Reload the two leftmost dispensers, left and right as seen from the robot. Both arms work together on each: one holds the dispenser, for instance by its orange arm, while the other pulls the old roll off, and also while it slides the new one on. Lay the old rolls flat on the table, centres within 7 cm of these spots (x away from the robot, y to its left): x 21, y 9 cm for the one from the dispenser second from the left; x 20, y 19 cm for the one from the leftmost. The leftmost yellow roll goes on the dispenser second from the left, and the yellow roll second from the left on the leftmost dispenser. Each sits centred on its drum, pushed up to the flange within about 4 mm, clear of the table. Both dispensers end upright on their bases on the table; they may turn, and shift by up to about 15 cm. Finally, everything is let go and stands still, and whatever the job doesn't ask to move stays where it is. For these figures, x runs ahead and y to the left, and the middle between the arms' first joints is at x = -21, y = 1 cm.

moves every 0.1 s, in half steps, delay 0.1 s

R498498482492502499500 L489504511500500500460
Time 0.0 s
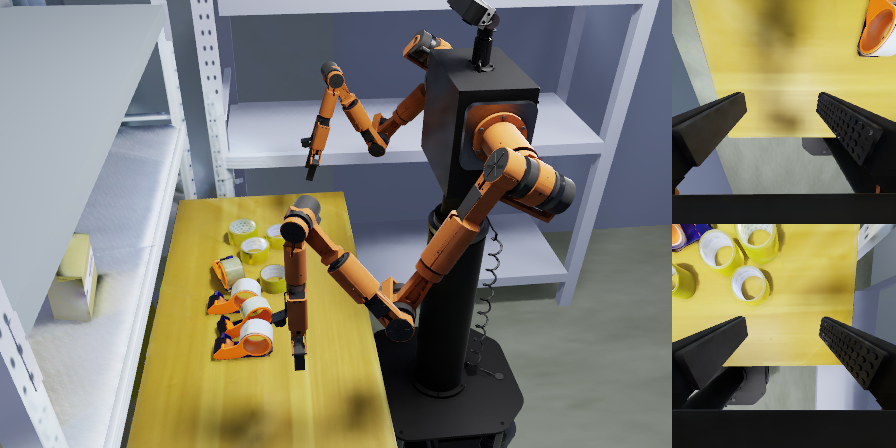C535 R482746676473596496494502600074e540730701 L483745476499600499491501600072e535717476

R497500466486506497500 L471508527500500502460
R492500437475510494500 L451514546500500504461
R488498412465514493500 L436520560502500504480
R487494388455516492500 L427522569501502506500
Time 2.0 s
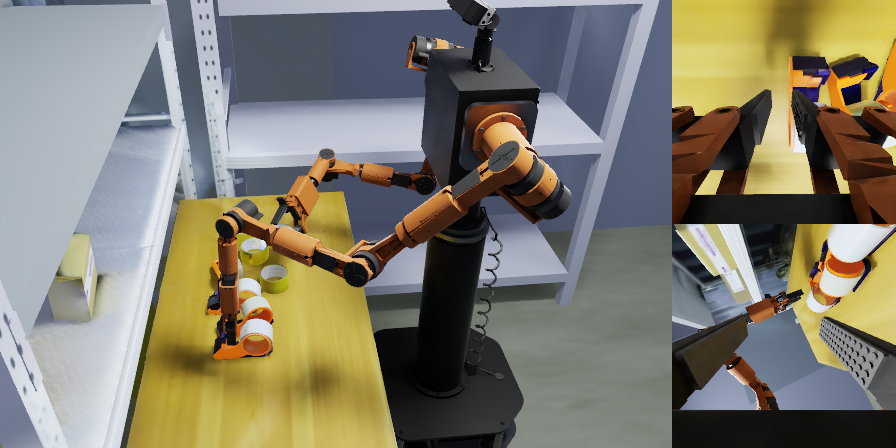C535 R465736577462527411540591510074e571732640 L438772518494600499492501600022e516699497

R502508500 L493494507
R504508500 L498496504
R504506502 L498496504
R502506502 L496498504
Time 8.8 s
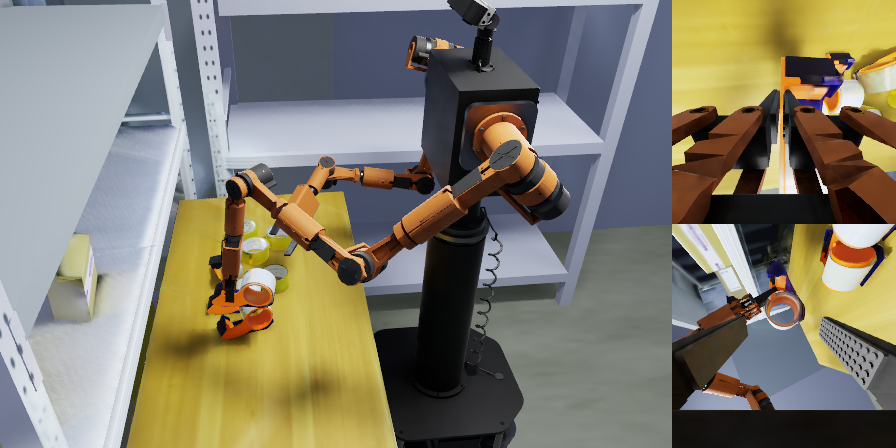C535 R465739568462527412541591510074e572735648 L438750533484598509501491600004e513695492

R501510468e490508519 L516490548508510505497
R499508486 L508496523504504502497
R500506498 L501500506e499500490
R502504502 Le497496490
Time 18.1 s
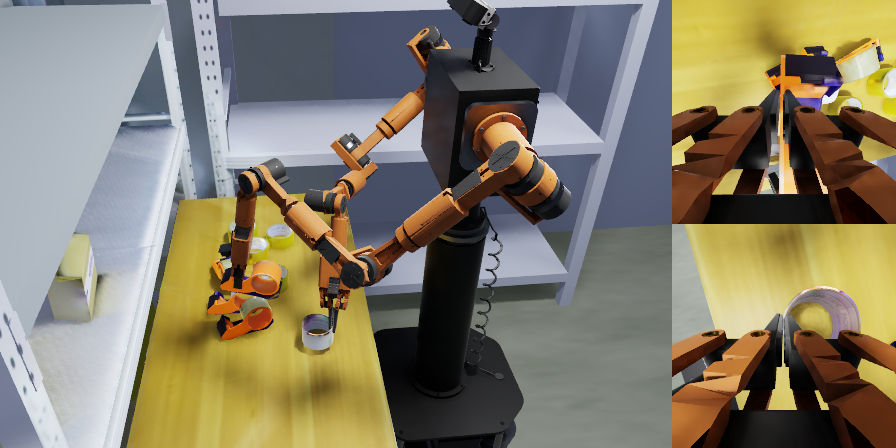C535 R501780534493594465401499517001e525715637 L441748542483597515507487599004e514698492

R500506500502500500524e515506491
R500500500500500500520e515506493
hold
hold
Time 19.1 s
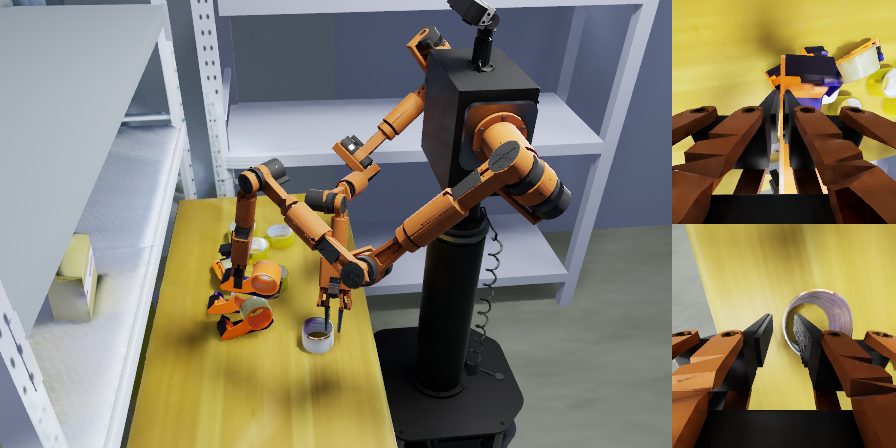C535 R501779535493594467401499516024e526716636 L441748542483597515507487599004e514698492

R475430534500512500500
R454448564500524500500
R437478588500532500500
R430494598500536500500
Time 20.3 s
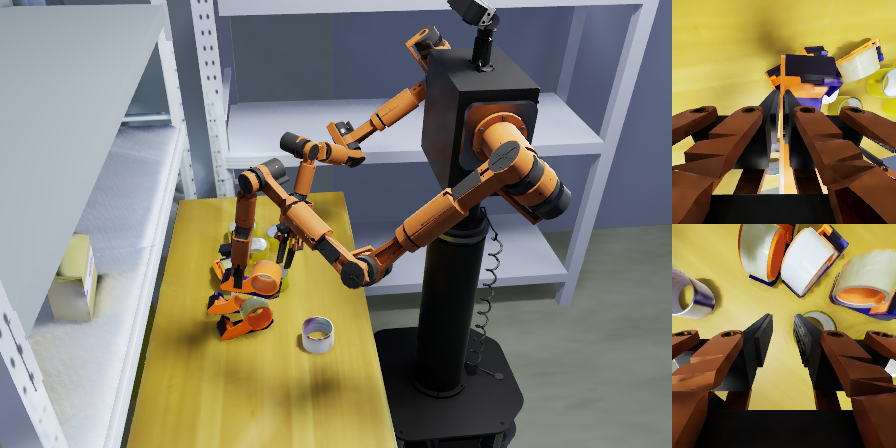C535 R466764583475594476430499571024e517720666 L441748542483597515507487599004e514698492

R430500604500538498500e500502538
R430502604502538498500e499500534
R432502602500536500500
R432500602500536500500
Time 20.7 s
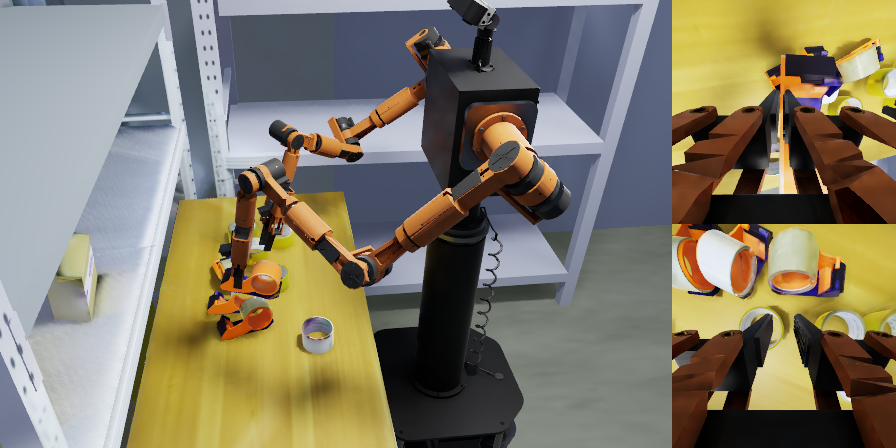C535 R450764607469594485455500589024e517720675 L441748542483597515507487599004e514698492

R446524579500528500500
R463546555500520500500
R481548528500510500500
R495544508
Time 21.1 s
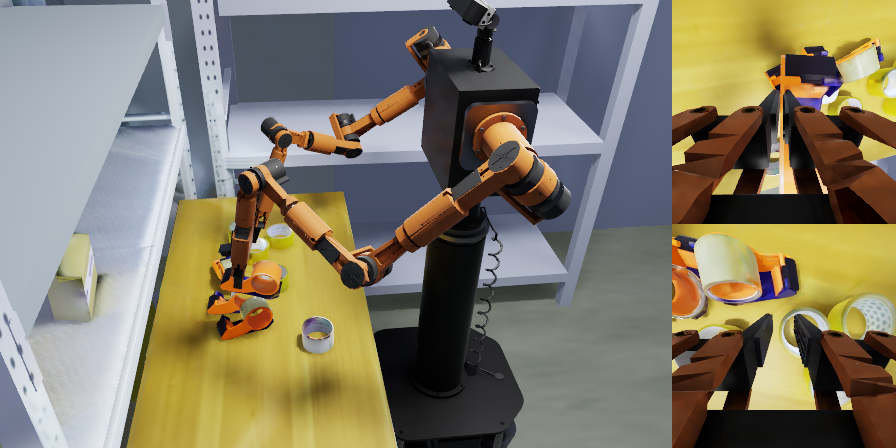C535 R439769622467594490472500596024e517720681 L441748542483597515507487599004e514698492

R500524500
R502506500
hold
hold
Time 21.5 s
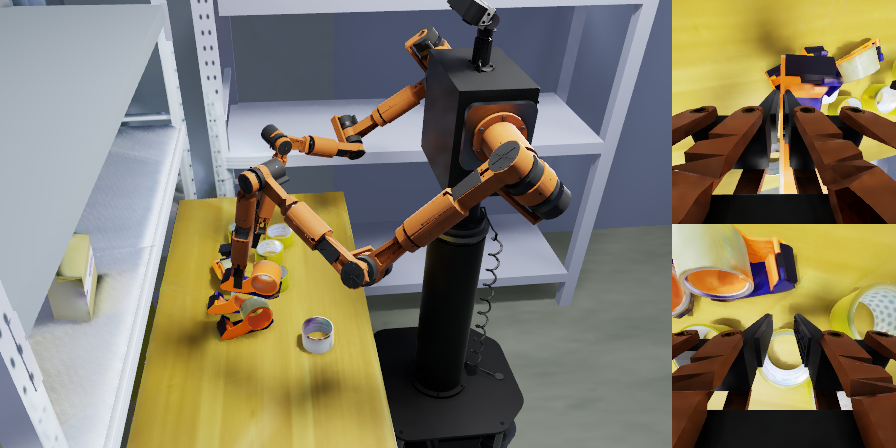C535 R440774623467594491473500596024e519721682 L441748542483597515507487599004e514698492

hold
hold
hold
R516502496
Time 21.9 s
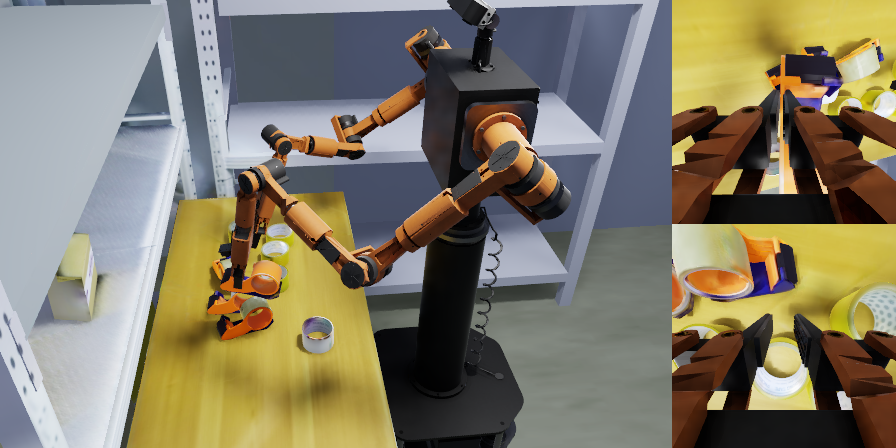C535 R440774623467594491473500596024e519722682 L441748542483597515507487599004e514698492

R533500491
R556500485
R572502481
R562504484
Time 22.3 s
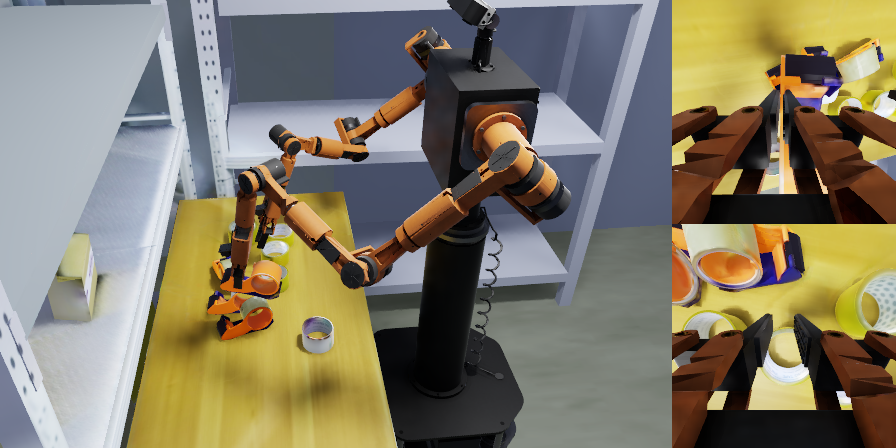C535 R448773621467594491473500596024e522724682 L441748542483597515507487599004e514698492

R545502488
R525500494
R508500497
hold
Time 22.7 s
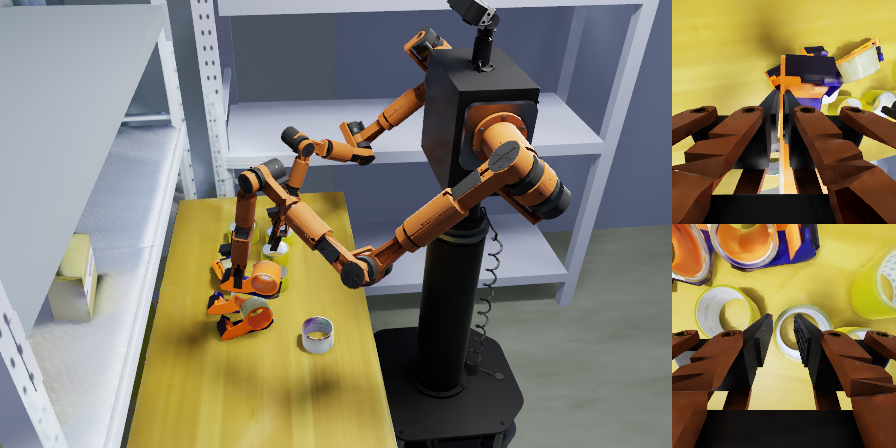C535 R456773618467594491472500596024e527727682 L441748542483597515507487599004e514698492

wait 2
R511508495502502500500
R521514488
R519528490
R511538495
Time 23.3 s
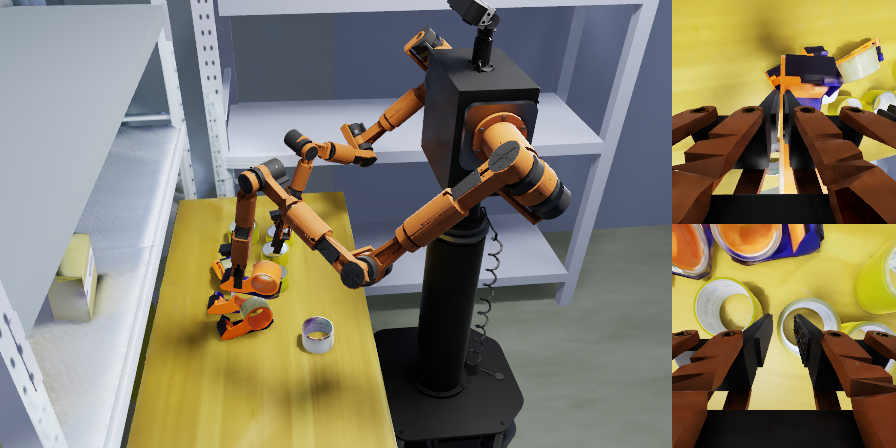C535 R458776617467594492473499596024e528728681 L441748542483597515507487599004e514698492

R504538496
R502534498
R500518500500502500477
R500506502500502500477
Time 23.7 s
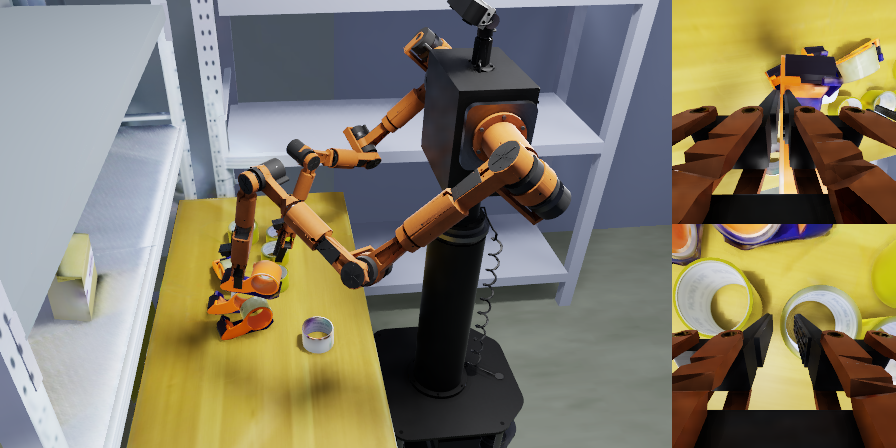C535 R459782616466594492473499596024e531730681 L441748542483597515507487599004e514698492

R500500500500500500486
R500500500500500500493
R500500500500500500493
R500500500500500500493
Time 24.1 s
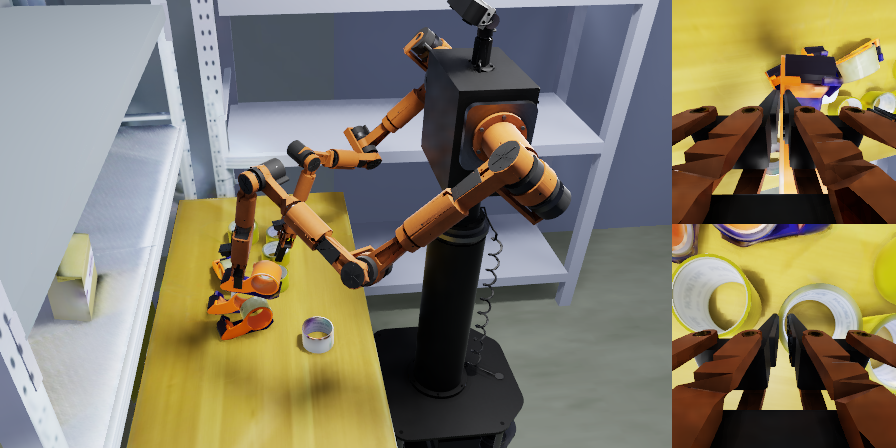C535 R459783616467594492474499597009e531730681 L441748542483597515507487599004e514698492

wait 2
R500484500
R500466500
R500436500496500500493
R500414500494500499493
R499400490488504499493
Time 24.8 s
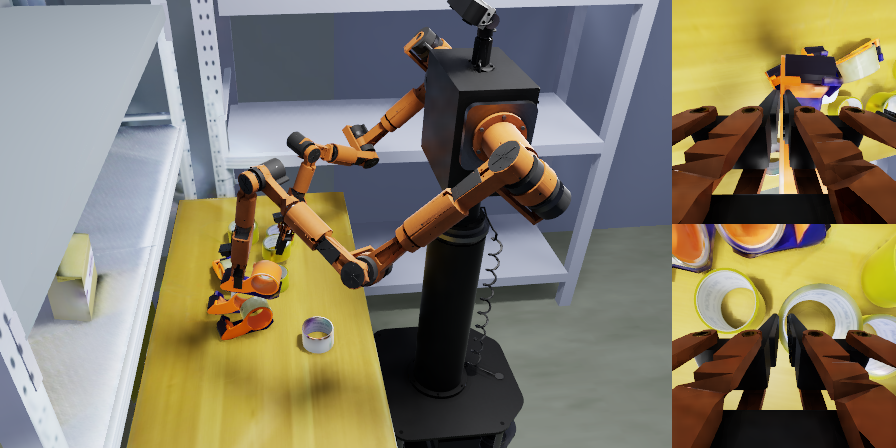C535 R460774616467594491474501597009e529728680 L441748542483597515507487599004e514698492

R498394480482506500493
R500408458466508499493
R502424440452510497493
R503438430446512497493
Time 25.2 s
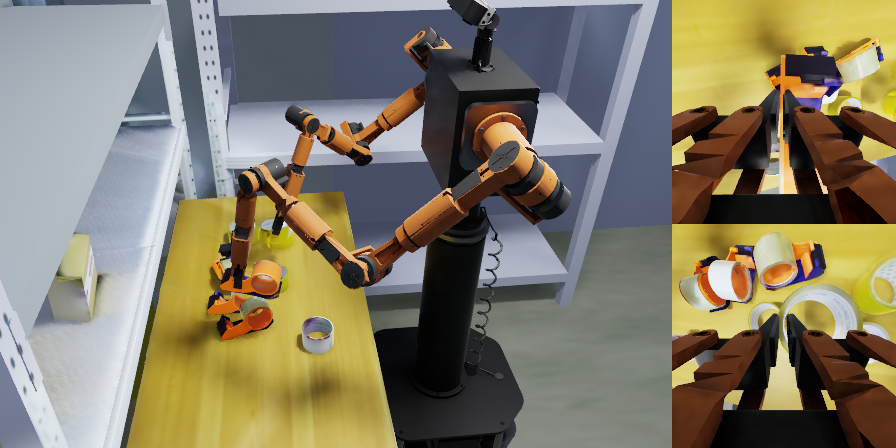C535 R459753610467591474479520596009e526726678 L441748542483597515507487599004e514698492

R503444424444514497493
R505446424444514495493
R505446424444514495493
R503446426444514497493e578530461
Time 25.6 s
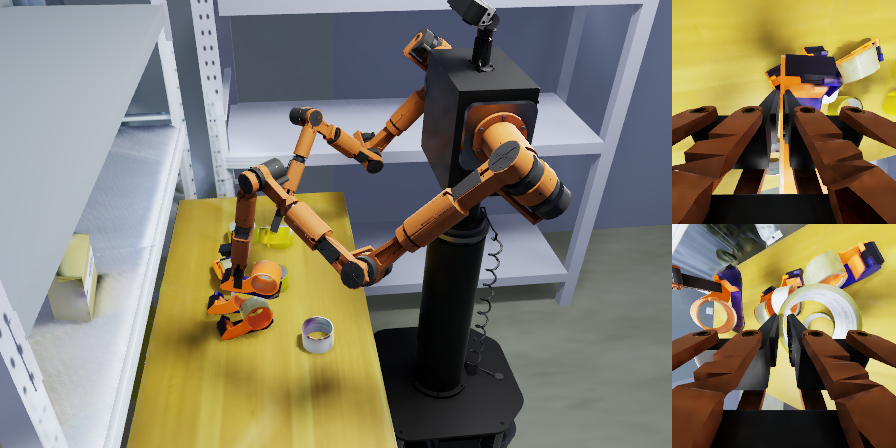C535 R460741594465574443489557581009e536731674 L441748542483597515507487599004e514698492

R505446426444514497493e585528454
R505456430448512495493
R502462434454510496493
R500478434466508497493
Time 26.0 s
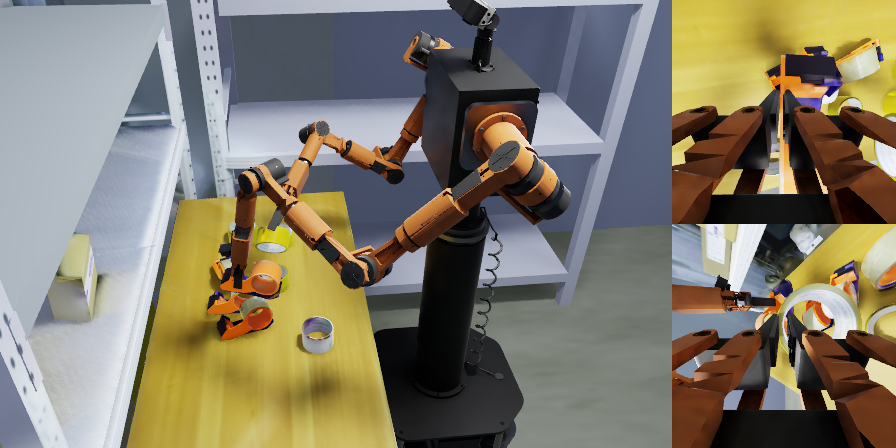C535 R460731580461551424496582557009e550736667 L441748542483597515507487599004e514698492

R500492434476506498493
R499500444484504498493
R498504454490504499493
R498502476
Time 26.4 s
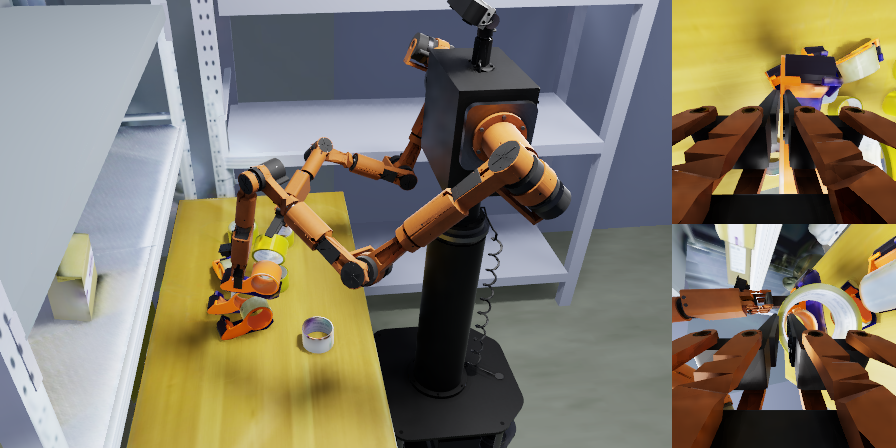C535 R460728568457536417500592540008e559737659 L441748542483597515507487599004e514698492

R501500494
hold
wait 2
R497498490
R496500478498498500493
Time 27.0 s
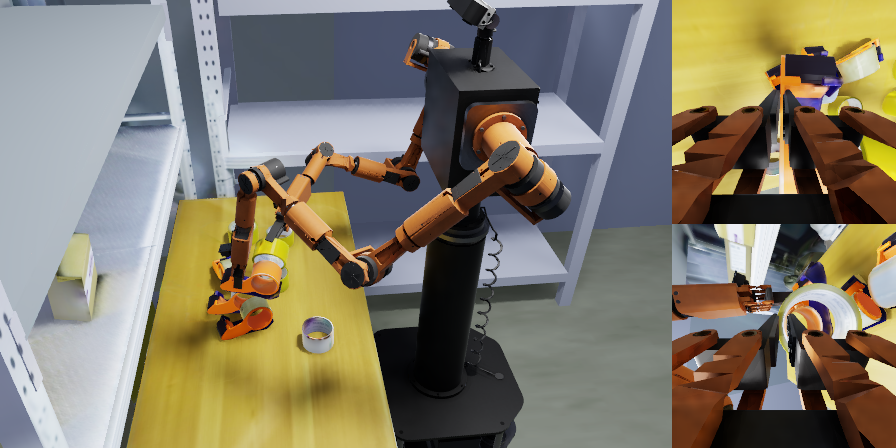C535 R460729564457535417501592538008e560737656 L441748542483597515507487599004e514698492

R498500478
R498502482
R499508488e493502515
R498512496e494506524
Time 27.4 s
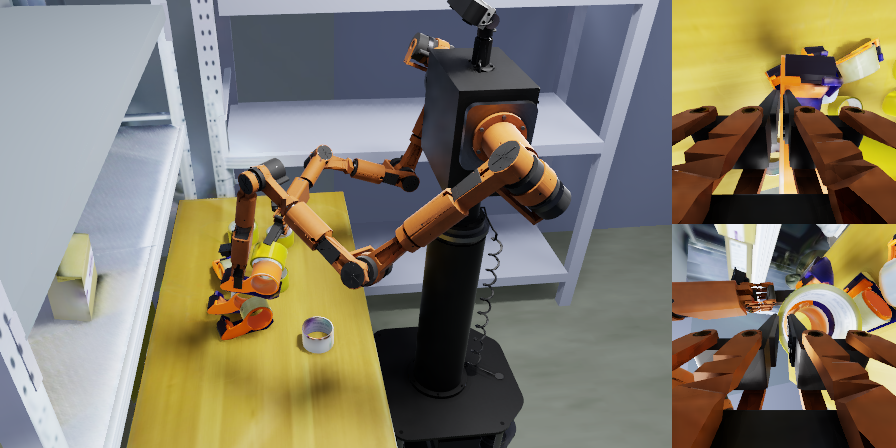C535 R460730560458534416501593537008e560736655 L441748542483597515507487599004e514698492

R498516502
R498516500
R500510496
R501504494
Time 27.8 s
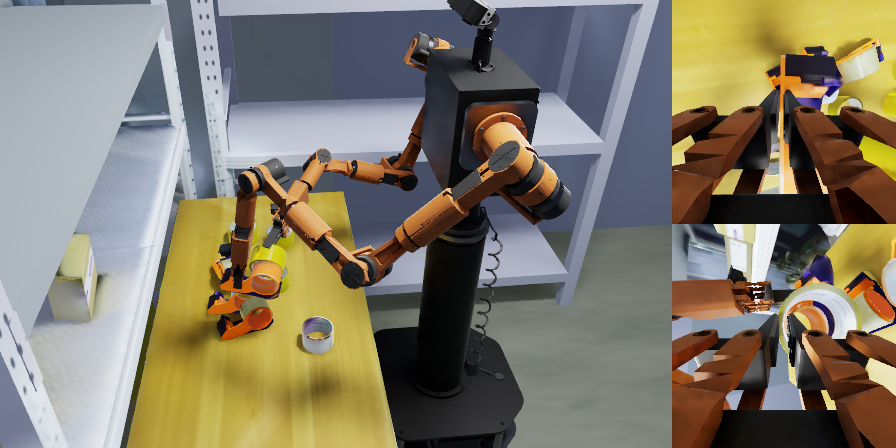C535 R459731560457533416501593536008e559737657 L441748542483597514507487599004e514698492

R499504494498500502493e497502512
R501504492e498504516
R500506496492498501493
R500506498486498501493
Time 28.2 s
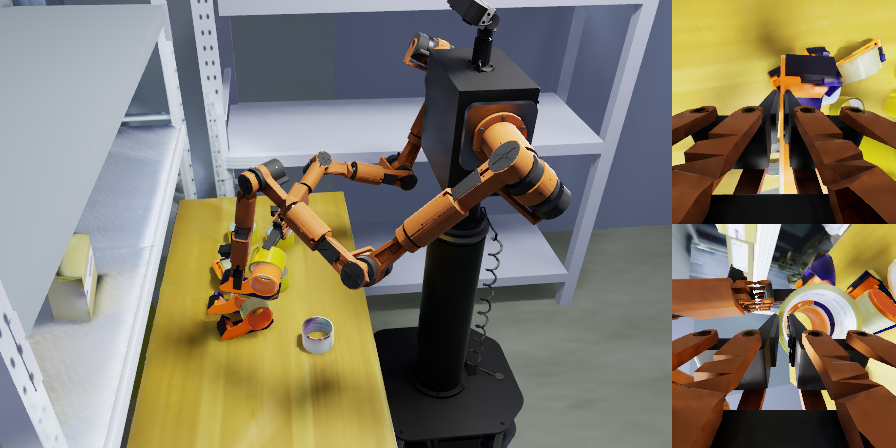C535 R459732558457531415500594534008e559737659 L440748541482597514507487599004e514698492

R500506500482500498493
R498506498480498500493
R498504496480498500493
R497502492480498500493
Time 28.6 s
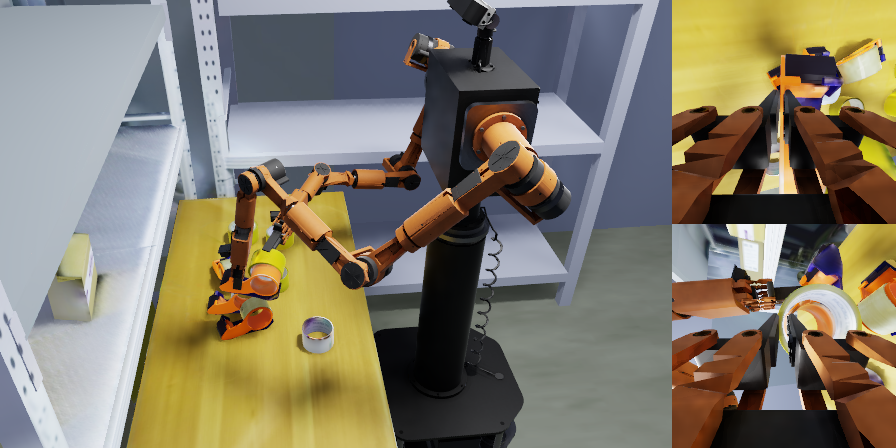C535 R459733557459519411498597522008e562738660 L441748541483597514507487599004e514698492

R498502484488498499493
R498500476492500497493
R498500484
R501500494
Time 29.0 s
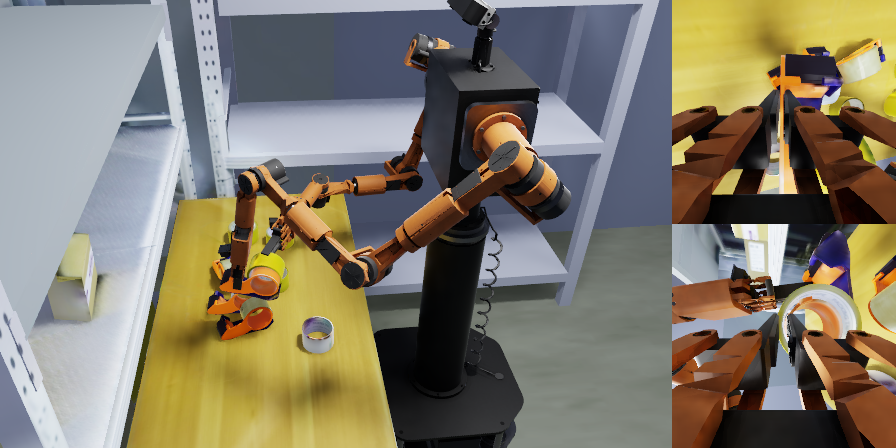C535 R458734555459513410499599515008e563738659 L441748541482597514507487599004e514698492

hold
hold
R500500500500500500540
R500500500500500500540
R500498518500500500540
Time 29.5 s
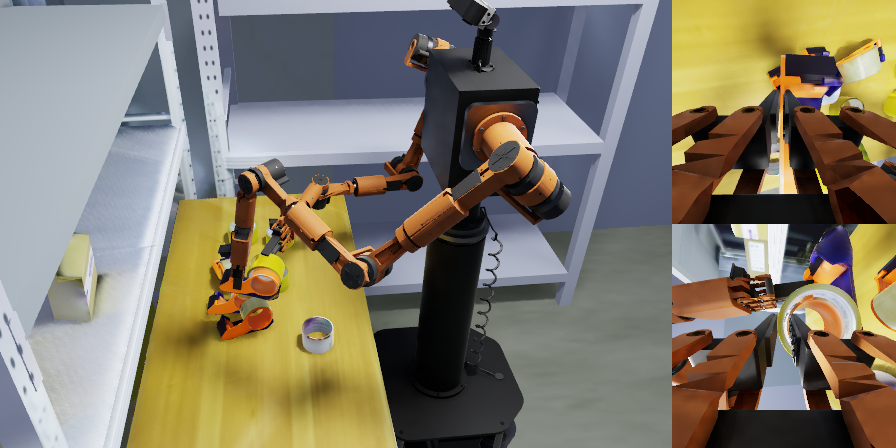C535 R458734554459512410499599514023e563738658 L441748541482597514507487599004e514698492

R502496538500500500540
R505508531499502486526
R511522515499504470516
R512532497498506458500
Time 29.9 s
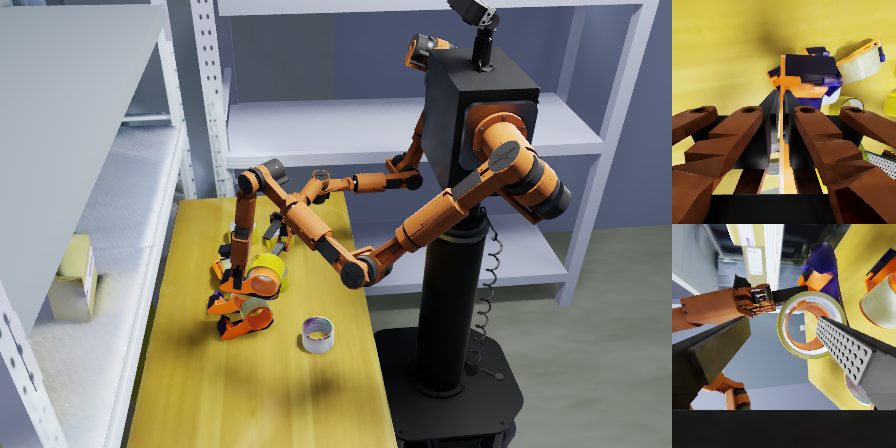C535 R459734559459515410507599513071e563738661 L441748541482597514507487599004e514698492

R513538487499508450500
R510530481500506462500
R506522476498504476500
R501512468499502486500e487496491
